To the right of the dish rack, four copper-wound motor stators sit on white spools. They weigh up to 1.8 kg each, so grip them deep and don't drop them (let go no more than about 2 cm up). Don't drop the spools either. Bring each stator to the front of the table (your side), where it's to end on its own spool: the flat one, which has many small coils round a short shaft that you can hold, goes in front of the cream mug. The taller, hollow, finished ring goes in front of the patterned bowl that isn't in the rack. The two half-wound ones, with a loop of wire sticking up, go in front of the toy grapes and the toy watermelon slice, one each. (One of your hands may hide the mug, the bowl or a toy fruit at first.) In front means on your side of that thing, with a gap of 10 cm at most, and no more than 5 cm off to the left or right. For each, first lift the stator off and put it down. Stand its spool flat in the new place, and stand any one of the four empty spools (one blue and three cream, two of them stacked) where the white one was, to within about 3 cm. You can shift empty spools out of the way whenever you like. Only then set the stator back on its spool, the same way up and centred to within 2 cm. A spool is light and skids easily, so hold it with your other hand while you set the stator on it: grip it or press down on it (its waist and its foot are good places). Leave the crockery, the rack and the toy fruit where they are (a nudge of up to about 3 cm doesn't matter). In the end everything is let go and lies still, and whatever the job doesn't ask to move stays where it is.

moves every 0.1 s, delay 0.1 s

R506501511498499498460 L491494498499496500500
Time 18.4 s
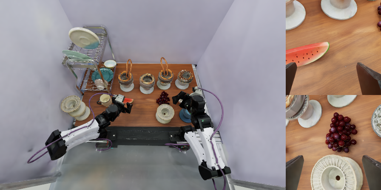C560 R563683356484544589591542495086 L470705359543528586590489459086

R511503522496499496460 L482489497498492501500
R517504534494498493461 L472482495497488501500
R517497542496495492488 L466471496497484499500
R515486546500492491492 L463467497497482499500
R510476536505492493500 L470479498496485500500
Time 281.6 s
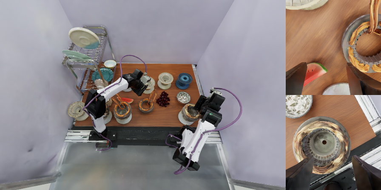C560 R598680337535571561587500450057 L492707384535588532566501425056

L477505535497493502500
L476507536497492502500
L477507536497492502500
L479510534498492502500
L482512530498493502500
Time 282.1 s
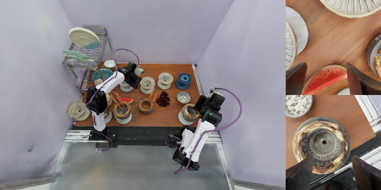C560 R598680337535571561587500450057 L482705399530588537577500436056

L485514524498494502500
L488514522498495501500
L491512519498496501500
L493512516498496501500
L496511514498497501500
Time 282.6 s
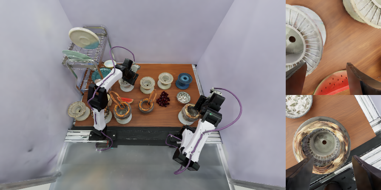C560 R598680337535571561587500450057 L475707407527588539582500442056

L497512512498497501500
L497512512498497501500
L496512512498497501500
L496512512498497501500
L497511511
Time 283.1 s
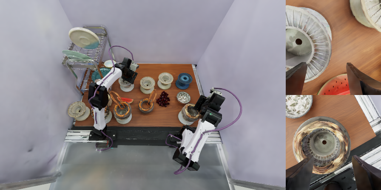C560 R598680337535571561587500450057 L474708411526588539584500445056

L498510508
L500510506
L501509505
L501509504
L501509504
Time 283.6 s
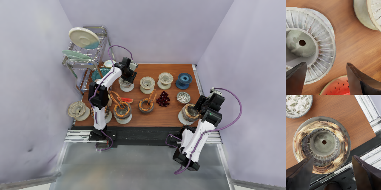C560 R598680337535571561587500450057 L473708412526588540585500447056

L501509503
L500507501
L500502501
hold
L500498501
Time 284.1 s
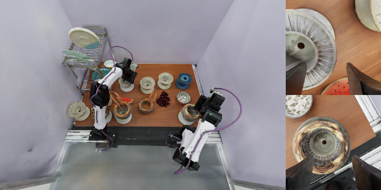C560 R598680337535571561587500450057 L473711413525589538585499447056

hold
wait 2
L501506500499500501500
L502513501
L502518501497500502500
L501521502497500502500
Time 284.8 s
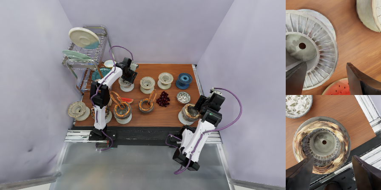C560 R598680337535571561587500450057 L473711413524589538585500447056

L501520503497500502500
L502515503
L502510504
L503508504500500500500
L503508504
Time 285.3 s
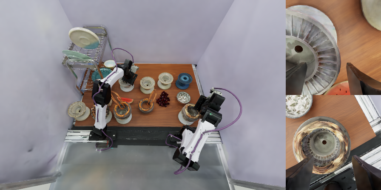C560 R598680337535571561587500450057 L472718413521592534585500447056

L503511504500500501500
L503509504
L503506504
L504502504
L504501504
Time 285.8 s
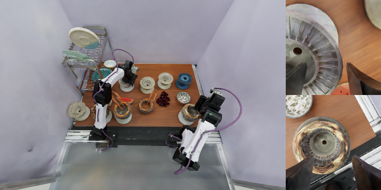C560 R598680337535571561587500450057 L472720413520593532585500448056

L504501504
L504501504
L504501503
L504502502
L503501501
L502501499
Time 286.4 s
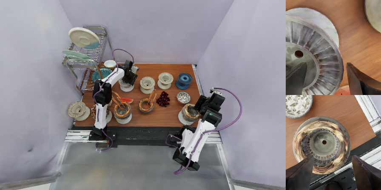C560 R598680337535571561587500450057 L472721414520592534585500448056

L502501499
hold
hold
hold
hold
L499500499499500500460
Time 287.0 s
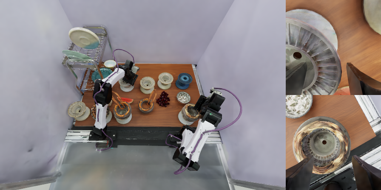C560 R598680337535571561587500450057 L473721414521592534585500447056

L499500499499500500460
L499500499499500500460
L500500498499500499463
L500500498499500499463
L500500498499500499463
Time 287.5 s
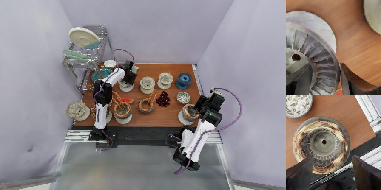C560 R598680337535571561587500450057 L473721415520592534585501447037

L499490498500501499490
L500480497501502498490
L501464488503505497490
L502448483506507496490
L507435467507509496490
L512426453508511497490
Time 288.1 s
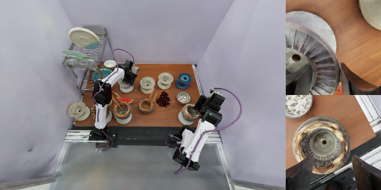C560 R598680337535571561587500450057 L473718412522592532584498446037

L511441458506509498490
L513455459503509499490
L511471463501507501490
L510477460499507503490
L508477465500506502490
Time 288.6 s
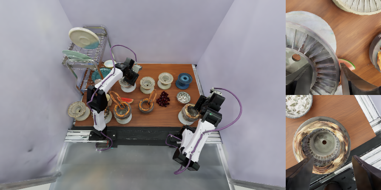C560 R598680337535571561587500450057 L479701398528590533578498438037

L511470465502505501490
L512467466503505501490
L515466463503505501490
L513469469503504501490
L515467471504504500490
